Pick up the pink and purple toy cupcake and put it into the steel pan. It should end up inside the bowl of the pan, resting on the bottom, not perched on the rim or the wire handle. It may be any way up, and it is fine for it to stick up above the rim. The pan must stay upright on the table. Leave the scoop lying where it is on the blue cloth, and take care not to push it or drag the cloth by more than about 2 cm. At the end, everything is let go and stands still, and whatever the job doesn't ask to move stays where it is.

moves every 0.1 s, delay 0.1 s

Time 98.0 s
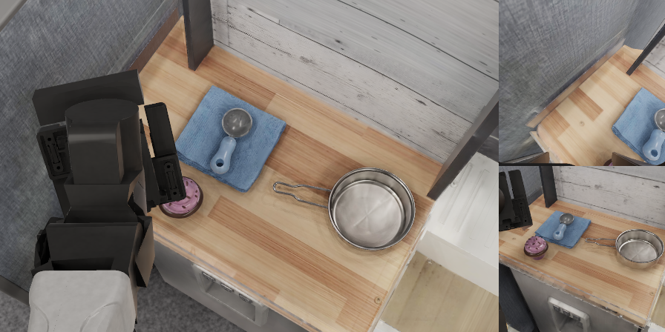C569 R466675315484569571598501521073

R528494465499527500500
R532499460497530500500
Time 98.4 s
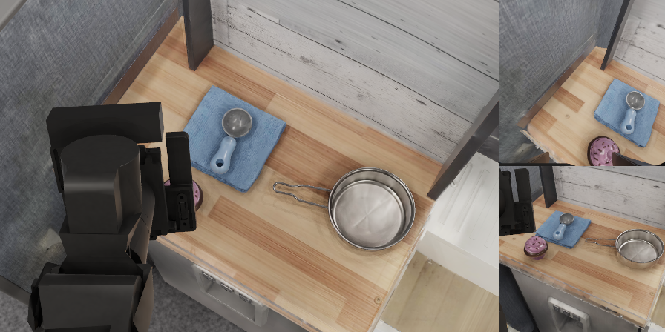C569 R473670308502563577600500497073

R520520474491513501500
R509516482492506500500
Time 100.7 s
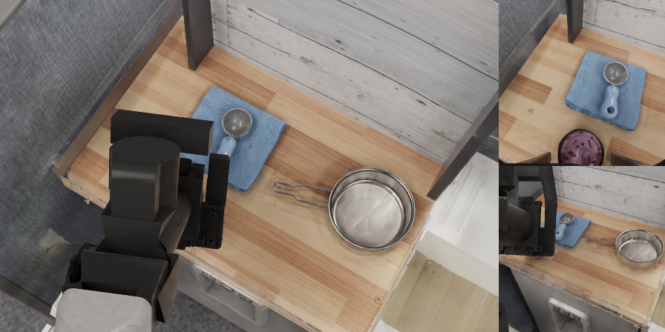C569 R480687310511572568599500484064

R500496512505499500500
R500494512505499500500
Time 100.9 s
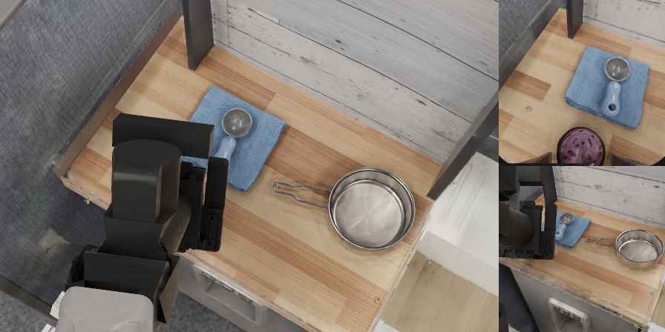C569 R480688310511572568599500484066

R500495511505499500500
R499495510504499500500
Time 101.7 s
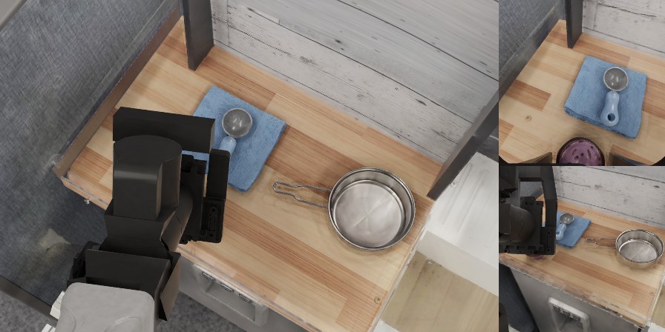C569 R480687313511569571599500484066

hold
hold
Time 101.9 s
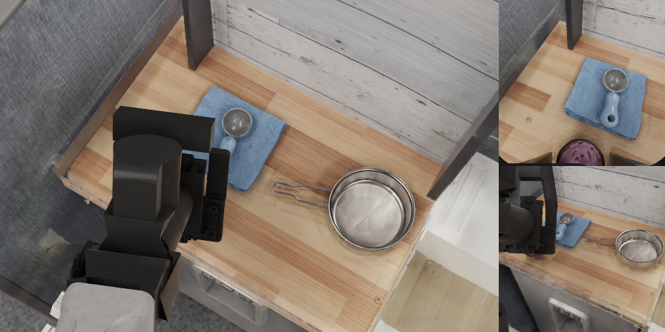C569 R480687313511569571599500484066

R499500499500499500493
R500500499500499500493
R500500499500500500487
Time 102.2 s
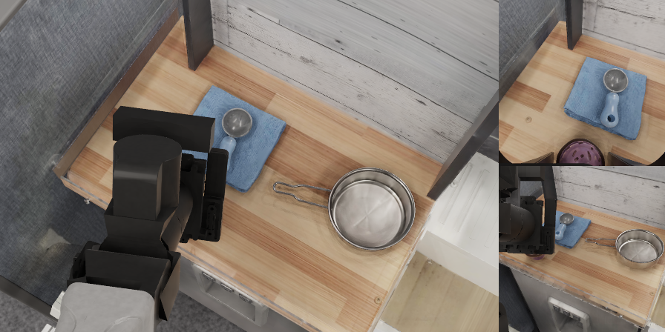C569 R480687313511569571599500484056

R499500499500499500487
R499500499500500500487
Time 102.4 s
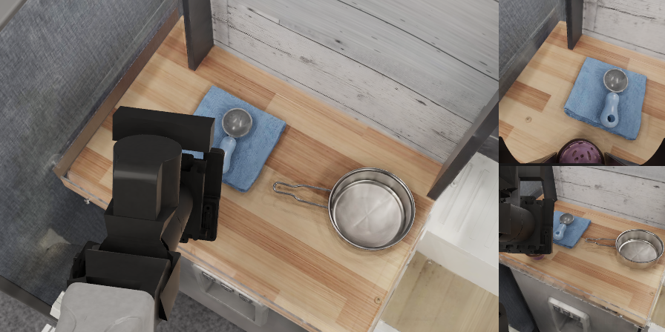C569 R480687313511569571599500484050

R499500499500500500487
R499500499500500500487
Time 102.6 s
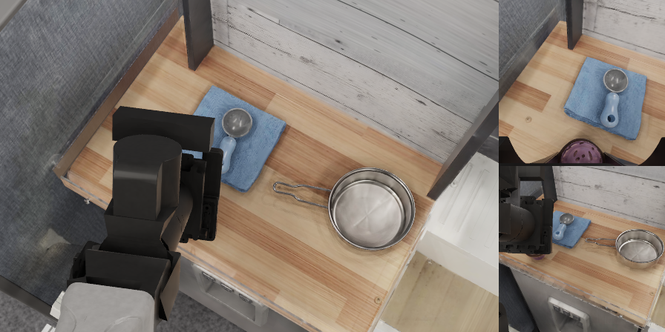C569 R480687313511569571599500485049

R500500499500500500487
hold
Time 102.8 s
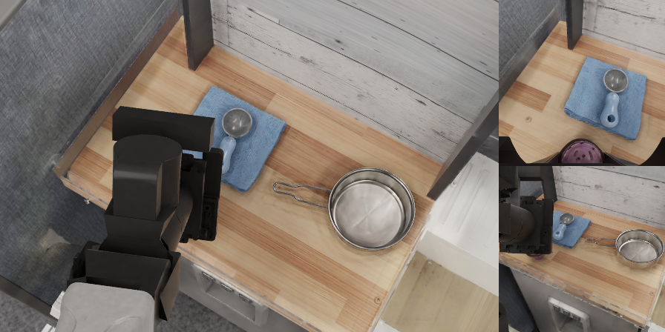C569 R480687313511569571599500485048

hold
R498499488494499501490
R497499477488499502490
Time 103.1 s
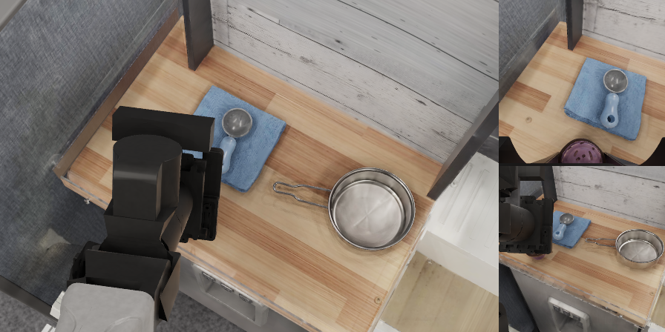C569 R480686313511569572599500485048

R503473485494500501490
R511446499502502500490
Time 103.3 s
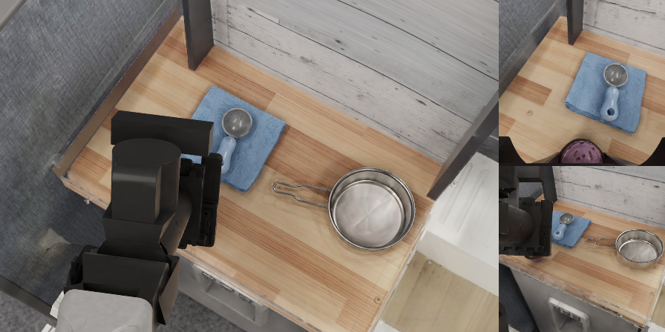C569 R480685309510572568599500485048

R542443506507515499490
R567457502506526498490
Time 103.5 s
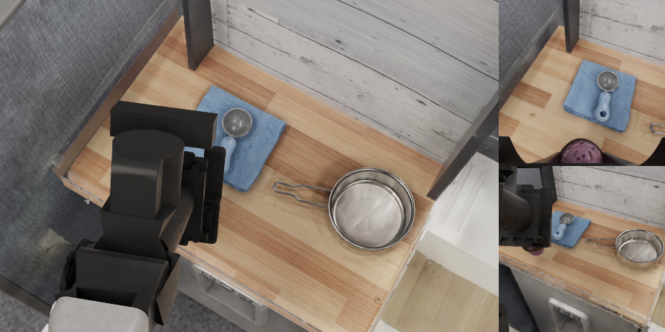C569 R484673312515566574598500480048

R580489491499532500490
R578506487495530502490
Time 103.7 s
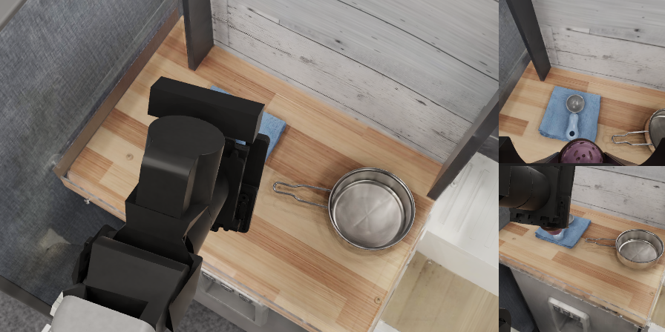C569 R499668310532563571591500460048

R571508492496523503490
R568502499499518501490
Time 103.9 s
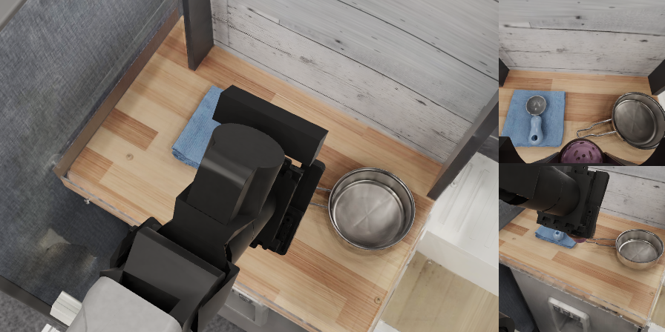C569 R510674305539571559583500445048

R561492506503510498490
R555488509505505496490
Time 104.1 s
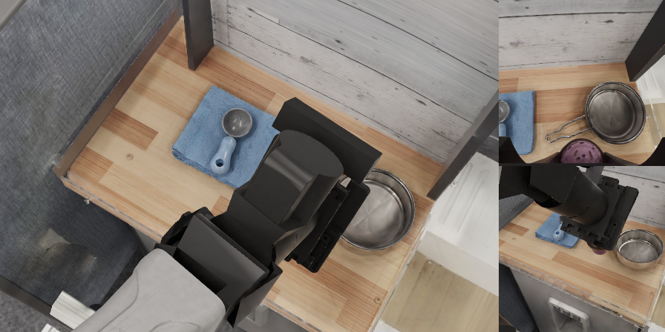C569 R519676303543573553577500437048

R542489510505502496490
R531491508504500497490
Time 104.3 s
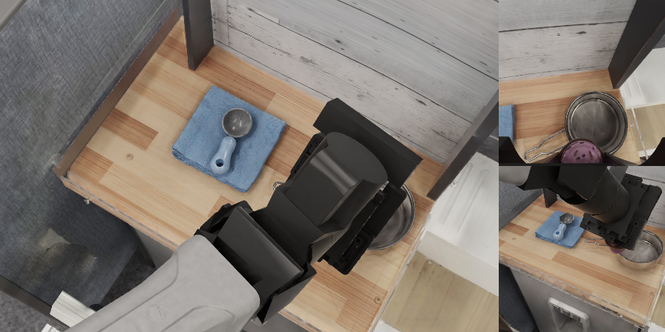C569 R526675303546572552575500434048

R519492509503499497490
R514491509503498497490
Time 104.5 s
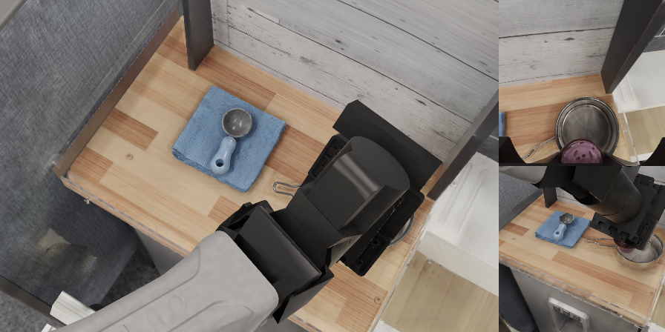C569 R528675303546572553575501434048

R510491509503498498490
R510492508502499498490
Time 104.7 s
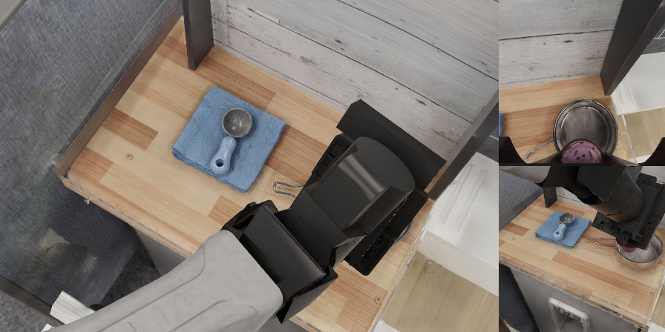C569 R528675303545571554576501435048

R510492507502500498490
R510493507
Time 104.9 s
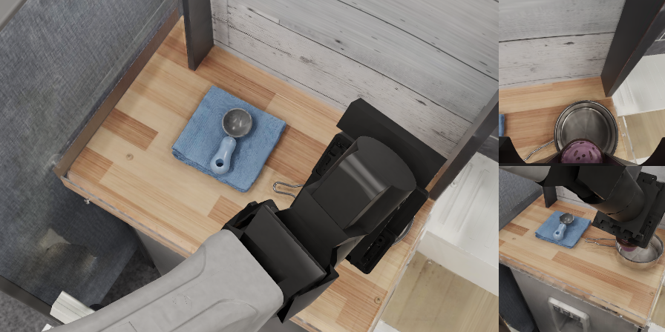C569 R528675303545571554576501435048

R508494505
R505496504
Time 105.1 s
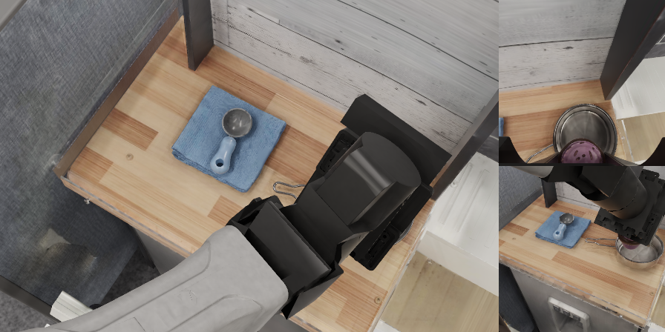C569 R530674304546570554576500435048

R502498502
R501500501
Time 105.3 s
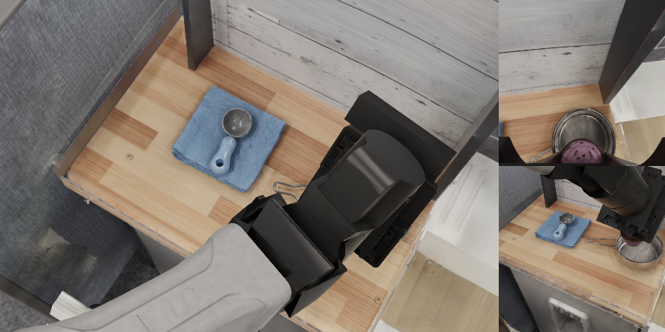C569 R530673305547569555576500435048

hold
hold
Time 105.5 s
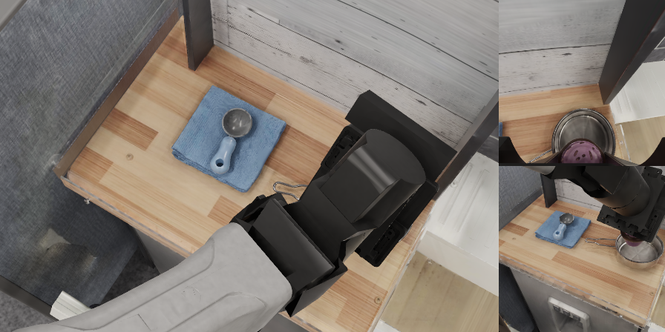C569 R530673305547570555576500435048

hold
hold
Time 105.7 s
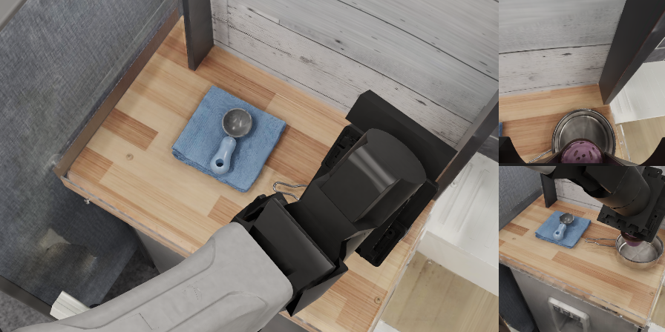C569 R530673305547570555576500435048

R510495508503500497490
R519491516506500493490
R523500519505500494490
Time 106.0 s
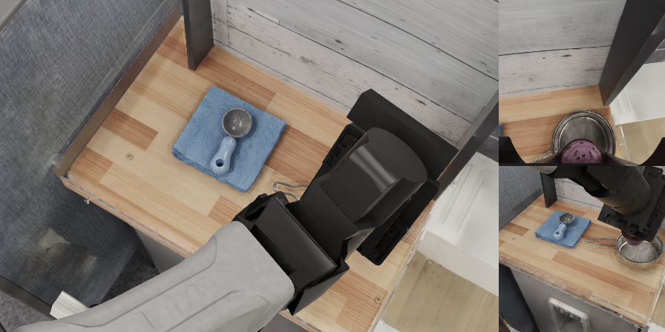C569 R532673306548568556576500435048

R522511518504500496490
R514522511501500499490
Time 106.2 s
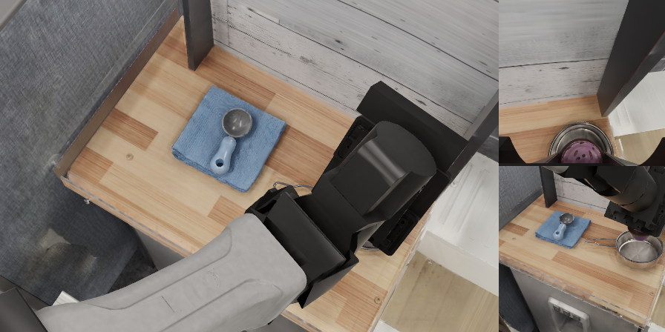C569 R536674309549566557576500435048

R506527505500500500490
R500524500499500501490
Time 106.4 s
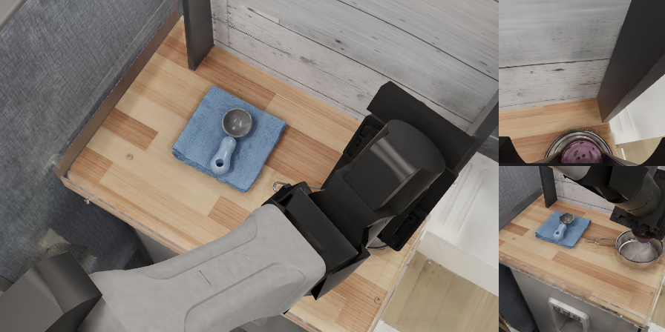C569 R538678311549567557576500435048

R495526495498500502490
R490526491497500503490
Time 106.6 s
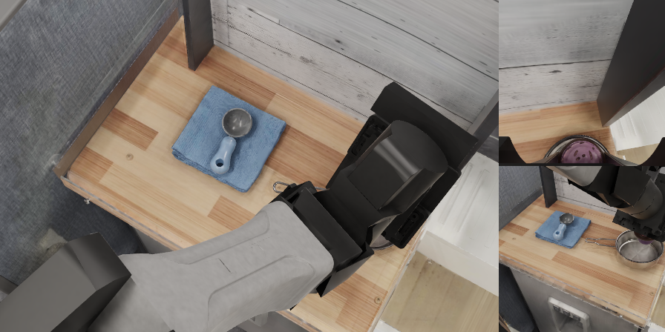C569 R539680311549566557576500435048

R489524490496500504490
R490518491497500503490
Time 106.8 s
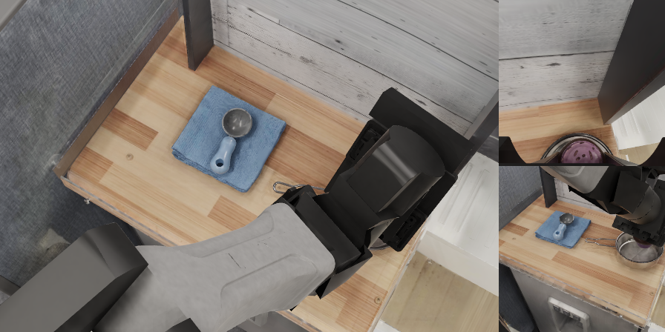C569 R538683311548567556576500435048

R492513493498500502490
R492511493
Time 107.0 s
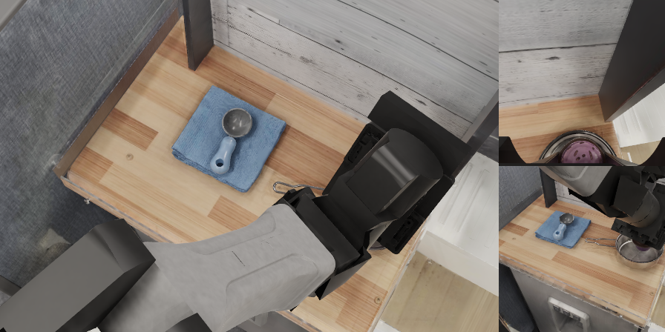C569 R538683311548567556576500435048

R491511492498500503490
R491512492497500503490
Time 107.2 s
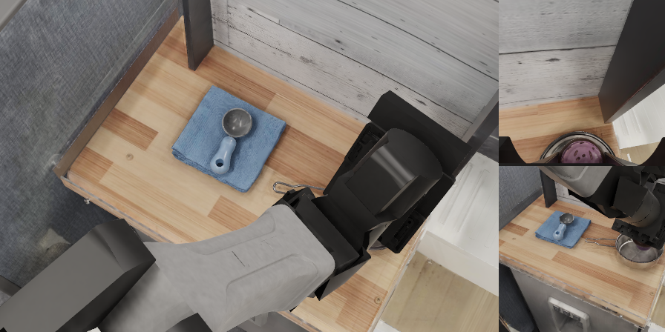C569 R538683311549567556576500435048

R491512492497500503490
R492510493497500503490
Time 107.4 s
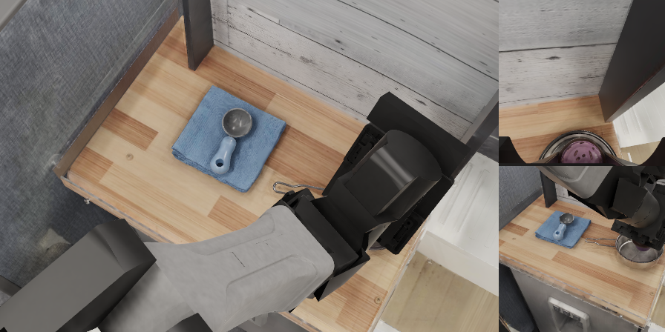C569 R537685310548568556576500435048

R495507495
R497504497
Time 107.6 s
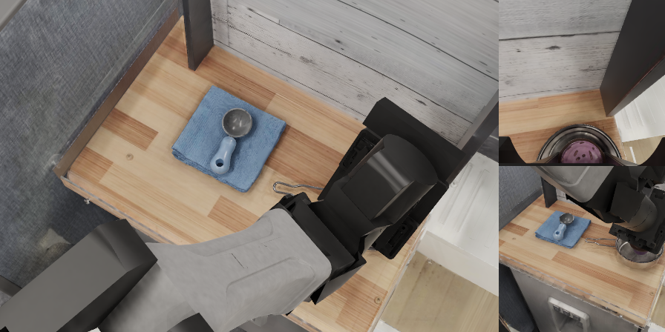C569 R537685310547568556576500435048

R497503497
R498503498
R498502498
R498502498
R498502498
R498502498
R499502498
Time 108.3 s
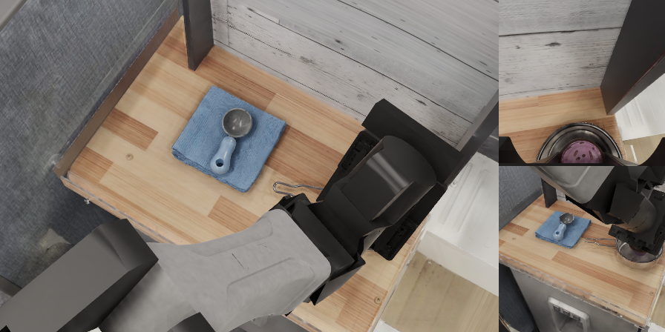C569 R536686309547569555576500435048

R499501499
hold
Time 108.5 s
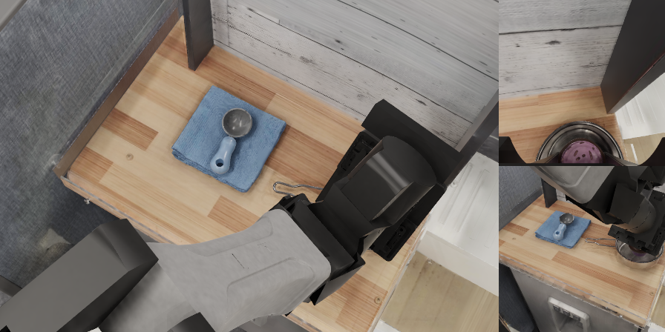C569 R536686309547569555576501435048

hold
hold
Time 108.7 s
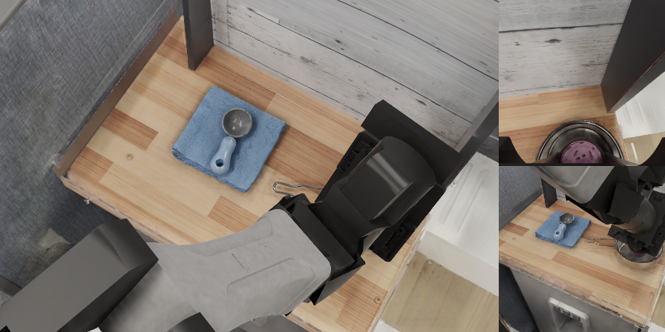C569 R536686309546570555576501435048

hold
R500500500500500500514
R500500500500500500513
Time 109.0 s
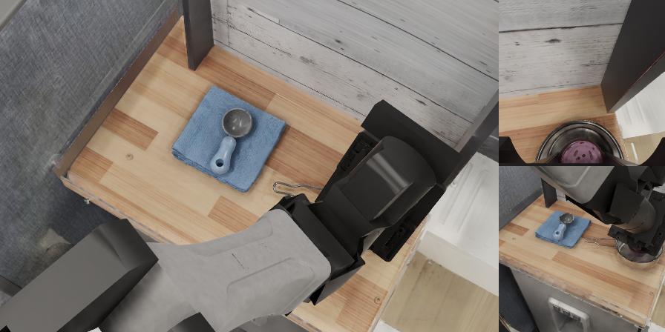C569 R536686309546570555576501435049

R500500500500500500511
hold
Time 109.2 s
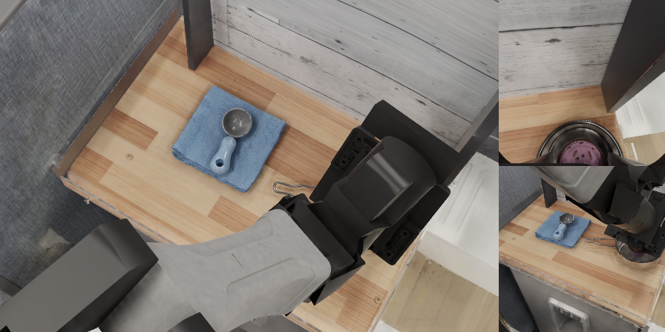C569 R536686309546570555576501435060

hold
hold
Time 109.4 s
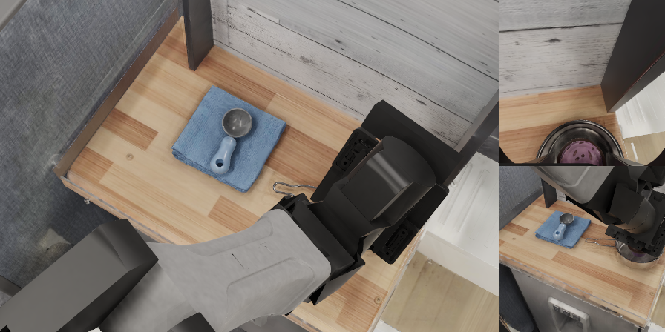C569 R536686309546570555576501435060

hold
R500494500
R500488499
R497473496
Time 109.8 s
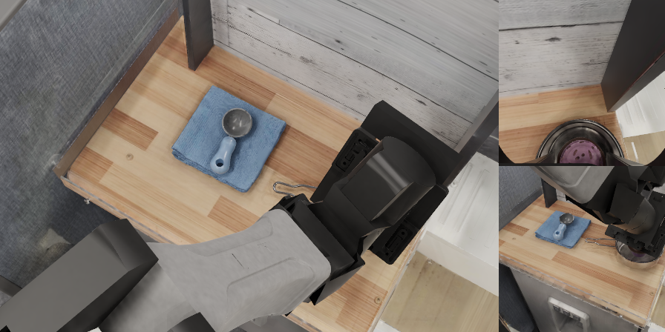C569 R535687308545571554576501435060

R496456494
R494442489503500496512
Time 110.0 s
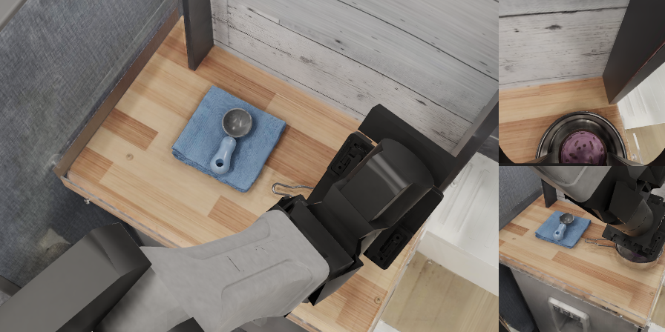C569 R533685306544573553576501435060

R491440484504500496512
R488456482502500498509
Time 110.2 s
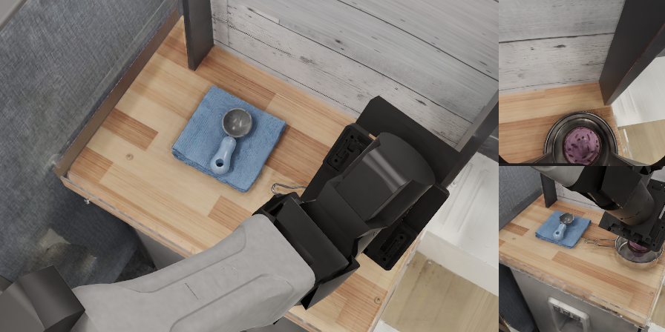C569 R533675305547569554575500434073

R486472483
R489486491
